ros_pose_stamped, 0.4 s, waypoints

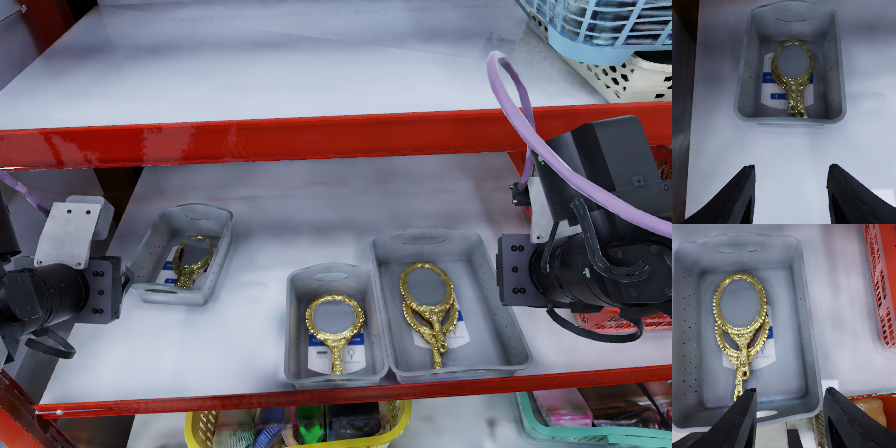R 251 -178 201, 65 1 -76, 1 -100 0, 34. L 259 303 168, 76 1 -64, -1 -100 -2, 36. Camera -85 3 567, 75 5 -66, 5 -100 -2
right_pose: {position: {x: 0.2510, y: -0.1781, z: 0.2008}, orientation: {x: -0.938, y: -0.005, z: -0.345, w: 0.004}}
right_gripper: {position: 0.0337}
left_pose: {position: {x: 0.2586, y: 0.3033, z: 0.1676}, orientation: {x: -0.907, y: 0.010, z: -0.422, w: 0.008}}
left_gripper: {position: 0.0363}

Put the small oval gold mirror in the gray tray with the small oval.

right_pose: {position: {x: 0.2509, y: -0.1780, z: 0.2008}, orientation: {x: -0.939, y: -0.005, z: -0.345, w: 0.004}}
right_gripper: {position: 0.0339}
left_pose: {position: {x: 0.2061, y: 0.2924, z: 0.1710}, orientation: {x: -0.934, y: 0.010, z: -0.356, w: -0.007}}
left_gripper: {position: 0.0361}
